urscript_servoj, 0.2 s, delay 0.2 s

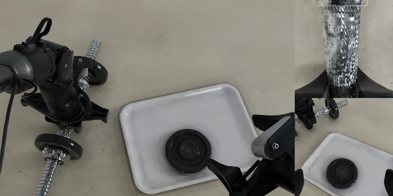R joints 39 49 -17 8 5 -7, 209 -138 183, 64 50 -58, 61 -79 0, 100. L joints -25 119 -72 0 49 -8, 339 145 22, -3 2 -100, -29 -96 -1, 21. Camera 9 15 707, 48 -4 -87, -7 -100 0
servoj([0.6754, 0.8549, -0.3031, 0.1361, 0.0955, -0.1232]) # right
rq_move(0) # right
servoj([-0.4287, 2.0712, -1.2596, -0.0053, 0.8540, -0.1395]) # left
rq_move(202) # left

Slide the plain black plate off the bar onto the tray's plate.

servoj([0.6847, 1.0272, -0.3645, 0.0092, -0.1678, 0.1115]) # right
servoj([-0.4008, 1.8243, -1.0798, -0.1702, 0.7239, 0.2270]) # left
rq_move(255) # left
